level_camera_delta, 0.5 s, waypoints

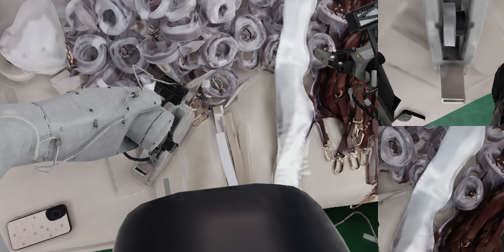R 311 718 320, -31 59 74, 92 -2 39, 120. L -81 885 146, 2 100 4, 83 0 -56, 94. Camera 1007, 0 98 19, 100 0 0

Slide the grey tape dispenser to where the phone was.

L518501514500497500499
